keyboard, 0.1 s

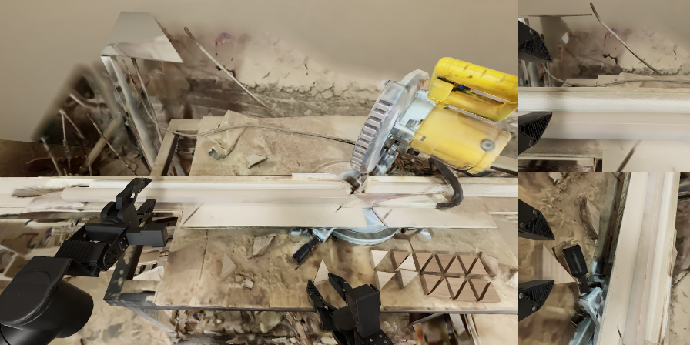R 159 644 190, -24 57 79, 96 0 29, 49. L -303 562 406, 10 40 91, 0 92 -40, 61. Camera 749, 0 77 64, 100 0 0

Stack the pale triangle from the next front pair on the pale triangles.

R> a13 r1 w3 q1 x14
